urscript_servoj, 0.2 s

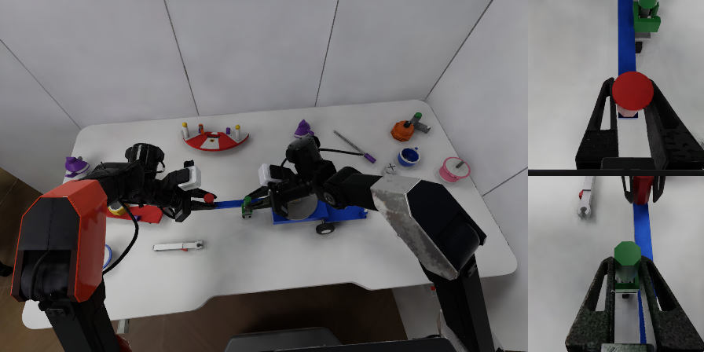R joints 35 129 -85 -6 50 -33, 353 70 94, -3 90 -44, 100 4 0, 15. L joints -5 122 -82 37 -55 76, 367 168 87, 3 -82 -57, -100 -4 0, 18. Camera 73 61 688, 51 -5 -86, -9 -100 0
servoj([0.6030, 2.2554, -1.4875, -0.1040, 0.8728, -0.5816]) # right
rq_move(214) # right
servoj([-0.0787, 2.1266, -1.4341, 0.6544, -0.9547, 1.3348]) # left
rq_move(207) # left

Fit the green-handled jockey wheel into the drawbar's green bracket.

servoj([0.6144, 2.2595, -1.5286, -0.0382, 0.8475, -0.5978]) # right
rq_move(255) # right
servoj([-0.0647, 2.1473, -1.4041, 0.6241, -0.9793, 1.3519]) # left
rq_move(247) # left
